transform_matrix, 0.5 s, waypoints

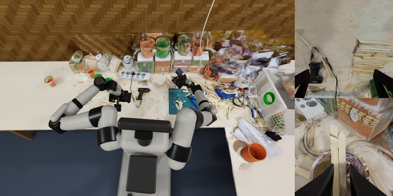R 585 -181 67, 53 66 -53, 78 -62 0, 23. L 315 178 179, 2 -1 -100, -1 100 -1, 89. Camera -199 -22 1207, 47 3 -88, 6 -100 0
right matrix: 0.331 0.783 0.527 0.585 0.418 -0.622 0.662 -0.181 0.846 0.001 -0.533 0.067; gripper: 0.023
left matrix: -1.000 -0.009 0.017 0.315 -0.009 1.000 -0.010 0.178 -0.017 -0.010 -1.000 0.179; gripper: 0.089

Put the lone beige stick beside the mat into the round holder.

right matrix: 0.240 0.880 0.410 0.572 0.596 -0.467 0.653 -0.191 0.766 0.087 -0.637 0.091; gripper: 0.029
left matrix: -1.000 -0.009 0.017 0.313 -0.009 1.000 -0.010 0.176 -0.017 -0.010 -1.000 0.179
